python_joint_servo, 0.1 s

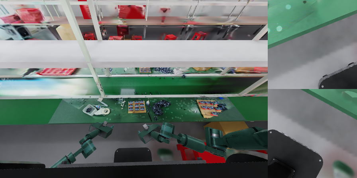R joints -87 84 36 -103 -13 76 42, 285 -93 261, 43 24 -87, 50 -87 0, 80. L joints 97 98 -63 -80 27 43 -30, 346 215 208, 56 -24 -80, -39 -92 1, 80. Torso joints 213. Base. Camera 60 0 1050, 64 -2 -77, -2 -100 1
right.servo_j([-1.512, 1.462, 0.622, -1.793, -0.224, 1.333, 0.731])
right.gripper.move(0.080)
left.servo_j([1.687, 1.707, -1.101, -1.403, 0.473, 0.754, -0.529])
left.gripper.move(0.080)
torso.move(0.213)
base.move(0.000, 0.000, 0.000)

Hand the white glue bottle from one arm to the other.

base.move(0.010, -0.001, 0.000)
